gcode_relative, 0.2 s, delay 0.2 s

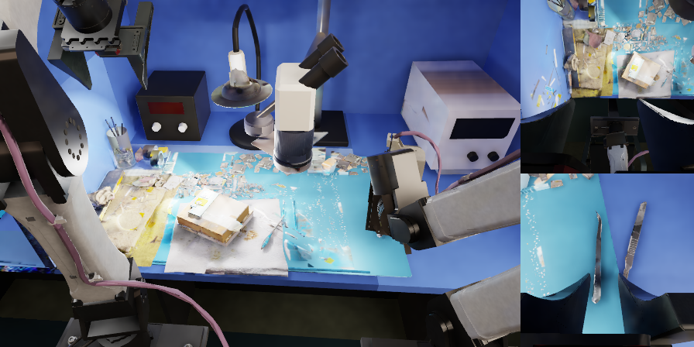R 275 -192 22, 81 -18 -55, -19 -98 4, 38. L 274 276 308, 50 0 -87, 2 -100 1, 87. Camera -241 -1 548, 77 8 -63, 8 -100 -3

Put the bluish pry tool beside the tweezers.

T1 G91 G1 X-12.3 Y22.2 Z-0.4 A-0.2 B0.1 C-1.3 S37.9
